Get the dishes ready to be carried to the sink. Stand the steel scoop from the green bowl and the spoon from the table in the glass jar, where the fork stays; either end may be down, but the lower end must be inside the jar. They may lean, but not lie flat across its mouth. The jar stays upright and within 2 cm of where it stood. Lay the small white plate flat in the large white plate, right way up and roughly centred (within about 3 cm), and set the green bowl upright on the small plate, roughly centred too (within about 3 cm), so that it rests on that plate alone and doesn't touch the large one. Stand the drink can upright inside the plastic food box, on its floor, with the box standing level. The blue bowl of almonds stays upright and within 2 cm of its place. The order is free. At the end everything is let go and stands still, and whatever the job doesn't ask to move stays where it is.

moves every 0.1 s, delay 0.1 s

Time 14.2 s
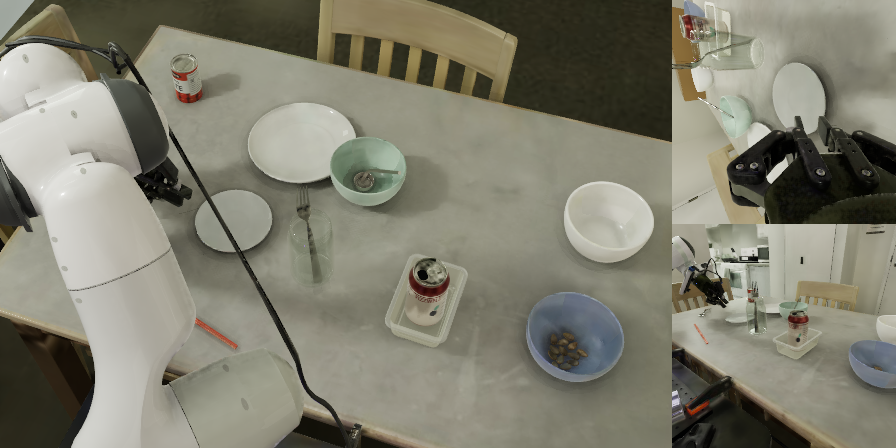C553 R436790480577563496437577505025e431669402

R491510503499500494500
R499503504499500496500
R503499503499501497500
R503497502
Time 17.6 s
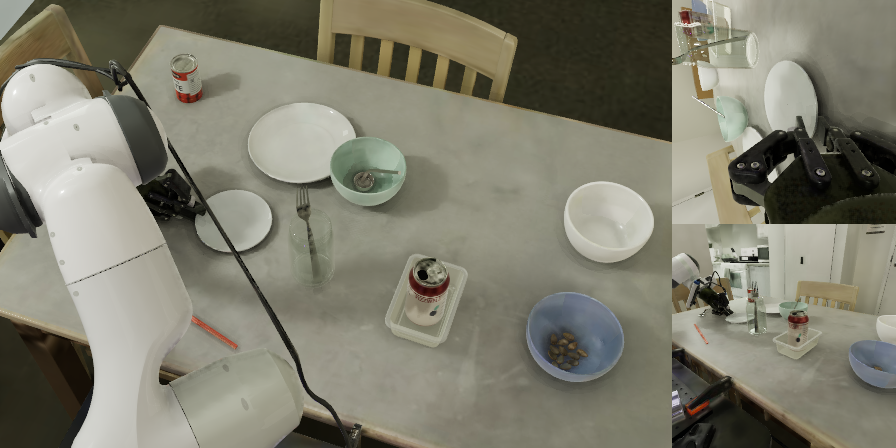C553 R443801481582557494443582502017e429679407

R502499496501500501489
R499497497501500501494
R498498498500500500495
R498495499500500500495
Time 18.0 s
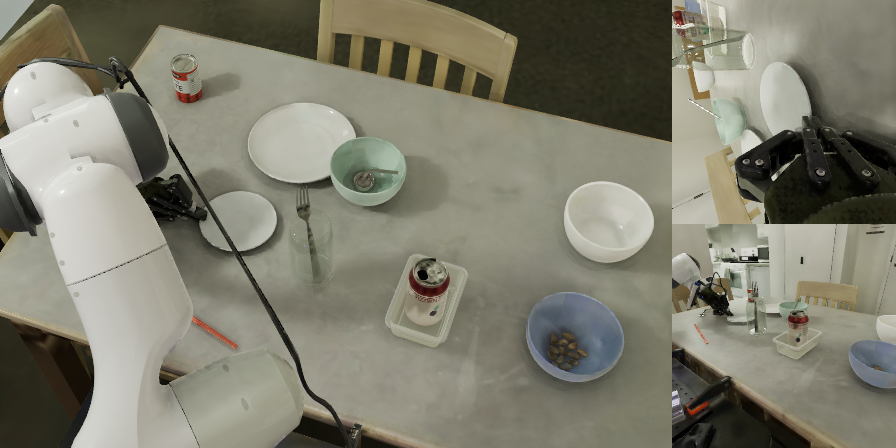C553 R444801480581559495442581504006e429678406

R498493500
R498485500
R498478500
R499471500
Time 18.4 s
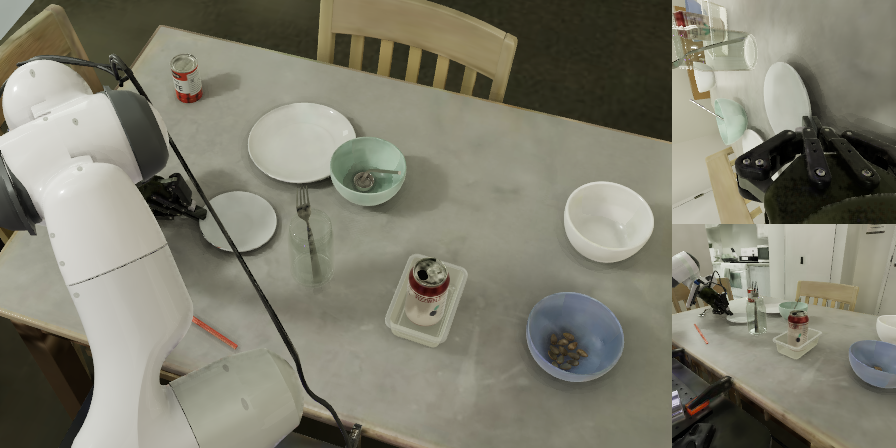C553 R444800480581559495441581504005e430676405

R499467499
R500469498
R500473497498500498497
R501480496497500497497
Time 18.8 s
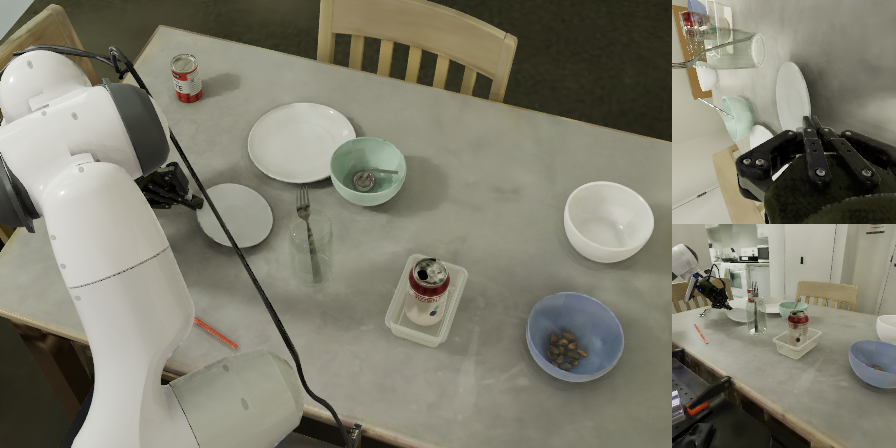C553 R443793481580560497440580506004e431671403

R501487496496500497497
R501491496496500497497
R501493497496500497497
R501493498497500497497
